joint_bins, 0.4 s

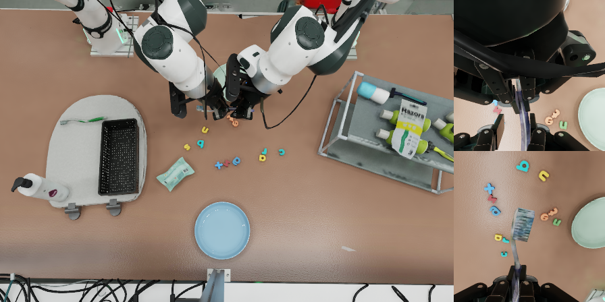R joints 25 24 21 -91 13 125 119, 483 20 283, -8 37 -93, -99 -14 3, 10. L joints -35 12 -4 -107 -23 132 65, 489 47 286, 0 -42 -91, -100 1 -1, 35. Camera 882 21 1035, -33 0 -95, 0 100 1

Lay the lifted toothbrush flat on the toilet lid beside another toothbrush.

128 128 128 128 128 128 128 1 128 128 128 128 128 128 128 99
